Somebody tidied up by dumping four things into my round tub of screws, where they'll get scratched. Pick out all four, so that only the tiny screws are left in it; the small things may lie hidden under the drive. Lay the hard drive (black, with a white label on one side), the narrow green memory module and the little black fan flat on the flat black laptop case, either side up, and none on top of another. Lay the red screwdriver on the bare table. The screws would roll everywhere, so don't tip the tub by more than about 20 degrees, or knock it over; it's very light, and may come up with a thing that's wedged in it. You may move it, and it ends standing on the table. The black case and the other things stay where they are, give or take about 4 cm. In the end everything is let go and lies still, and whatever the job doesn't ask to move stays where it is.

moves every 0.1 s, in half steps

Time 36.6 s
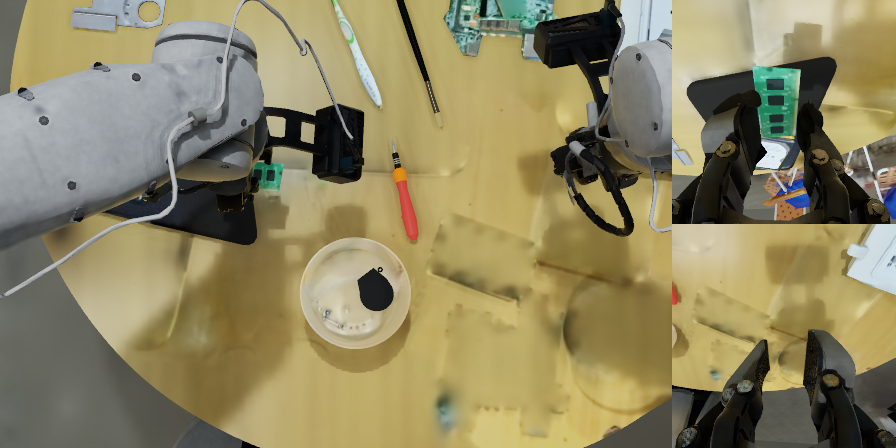C583 R565682288501600500598499521028e611592232 L479691289501600497496498400026e428584250

L460512543500494500490
L447514557501492502490e487530498
L467510535e490524499
L473512534502494499490
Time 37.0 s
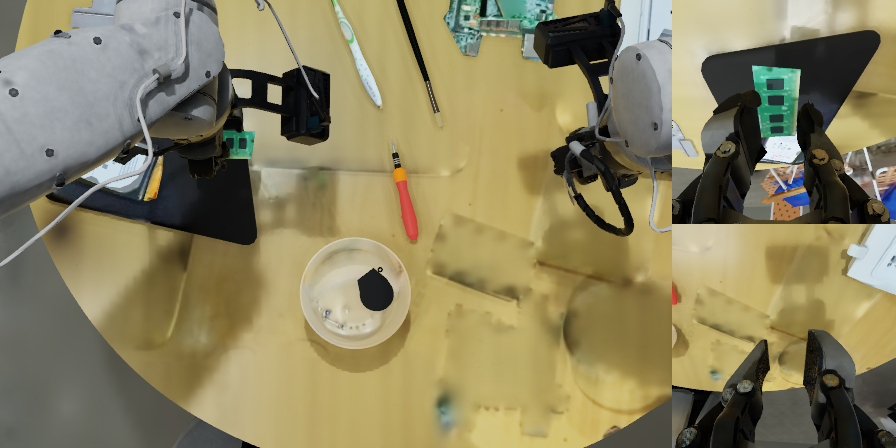C583 R565682288501600500598499521028e611592232 L472693298500600498500498400026e427588249

L465516543
L452520553503494501490
L469516531501494502490
L481526520
